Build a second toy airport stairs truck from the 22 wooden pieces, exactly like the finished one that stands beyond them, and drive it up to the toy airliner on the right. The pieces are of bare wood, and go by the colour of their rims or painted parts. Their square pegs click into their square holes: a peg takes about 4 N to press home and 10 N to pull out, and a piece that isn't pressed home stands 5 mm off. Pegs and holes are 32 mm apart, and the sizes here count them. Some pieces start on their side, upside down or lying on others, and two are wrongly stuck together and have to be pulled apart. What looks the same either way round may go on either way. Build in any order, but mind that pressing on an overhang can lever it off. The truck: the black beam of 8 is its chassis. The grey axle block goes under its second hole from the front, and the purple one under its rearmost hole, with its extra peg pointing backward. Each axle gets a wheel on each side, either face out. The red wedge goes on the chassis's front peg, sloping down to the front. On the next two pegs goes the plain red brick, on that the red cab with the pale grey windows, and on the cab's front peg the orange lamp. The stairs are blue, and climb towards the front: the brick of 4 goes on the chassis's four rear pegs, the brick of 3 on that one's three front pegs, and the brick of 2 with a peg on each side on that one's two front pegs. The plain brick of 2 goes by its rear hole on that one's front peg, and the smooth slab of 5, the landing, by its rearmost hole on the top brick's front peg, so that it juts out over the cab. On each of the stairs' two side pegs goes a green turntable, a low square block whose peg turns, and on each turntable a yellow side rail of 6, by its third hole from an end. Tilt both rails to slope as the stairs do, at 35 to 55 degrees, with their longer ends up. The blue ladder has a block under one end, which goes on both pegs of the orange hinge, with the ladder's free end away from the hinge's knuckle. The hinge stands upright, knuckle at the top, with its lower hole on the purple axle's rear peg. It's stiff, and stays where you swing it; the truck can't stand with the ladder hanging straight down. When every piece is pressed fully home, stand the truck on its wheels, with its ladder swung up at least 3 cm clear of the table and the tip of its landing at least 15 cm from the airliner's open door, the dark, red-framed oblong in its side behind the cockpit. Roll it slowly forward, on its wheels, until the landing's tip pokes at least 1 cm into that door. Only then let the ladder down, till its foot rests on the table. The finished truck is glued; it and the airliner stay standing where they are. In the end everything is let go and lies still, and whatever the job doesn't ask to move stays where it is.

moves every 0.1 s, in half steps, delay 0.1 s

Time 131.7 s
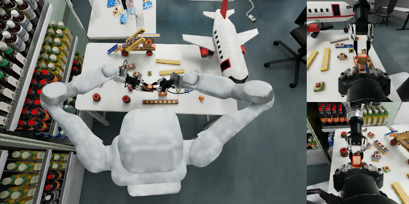C571 R490767367421560512518504598031e612674313 L491782364578561483483495402031e383688316

R503498499510498495490 L505504503500500500490
R503498492505498496490e508504491 L507502507501500498490
R503498488492500497490e506506494 L509502508502498497490
R500496496493500500490 L506502506
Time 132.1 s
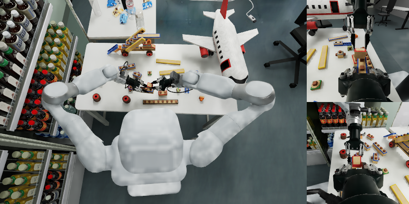C571 R492768366423563512518503598031e613674312 L492783365578560484483496402031e384689316

R499496502
hold
hold
hold
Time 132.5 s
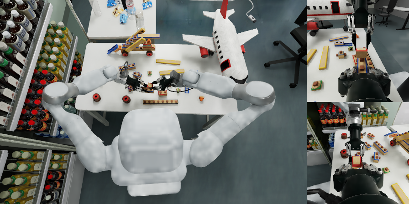C571 R492767367423563512518503598031e613674312 L492783365579560484483496402031e382689315

L473492494502494501490
L444486488502486504490
L442488487502486504490
L446492480501488503490
L439496477500488504490
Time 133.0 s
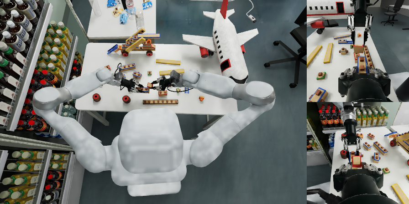C571 R491767367423562512518503598031e613674312 L483781364579561492492498400031e376687308

L426498479500486504490
L456496486501492503490e465508451
L455500485501492503490e467512448
L445496482501490503490
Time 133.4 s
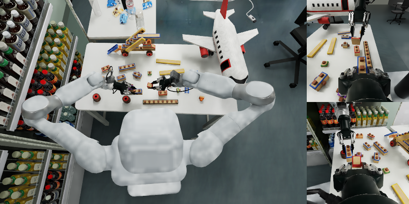C571 R491767367423562512518503598031e613674312 L471780360578563499500498400031e367687295

L428500480500486504490
L458498485501492503490
L458500485501492503490
L443502482501488503490
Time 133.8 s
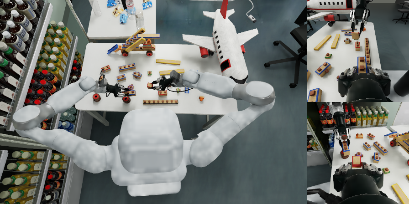C571 R491767367423562512518503598031e613674312 L460780357576565505508499400031e361687283

L426504481500484504490
L455502485500492504490
L458502487501492503490e486516451
L443504482500490504490e484522435
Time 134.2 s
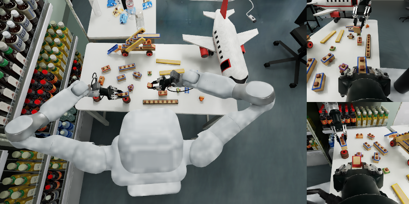C571 R491767367423562512518503598031e613674312 L449781355574566511515499401031e357689273

L428510480498486503490
L460502488499492502490
L460516488501490503490
L448528485501488506490
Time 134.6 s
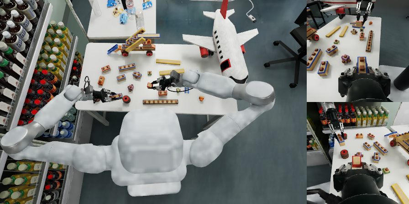C571 R491767367423562512518503598031e613674312 L437782352571568517524500403031e355692261

L435538479498486506490
L459546486498490503490
L480552494499492502490
L490550494498494503490
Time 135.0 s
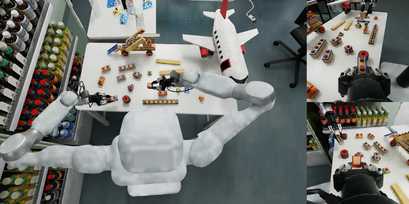C571 R491767367423562512518503598031e613674312 L428791350568570523532500405031e354693256

L493540493498494503490
L494532494
L494526494
L495522497
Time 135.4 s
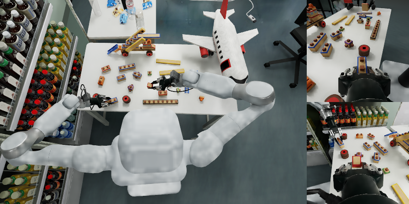C571 R491767367423562512518503598031e613674312 L427796350566571524534500406031e354694257

L498520499
L499516497
L499514497e500508500
L499516497
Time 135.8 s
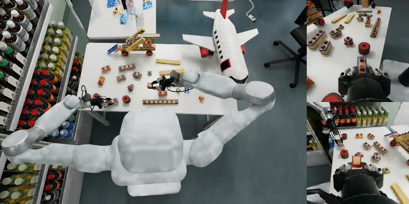C571 R491767367423562512518503598031e613674312 L427800350566571524534500406031e355694259

L498514499
L498512499
L500506500
L498506499
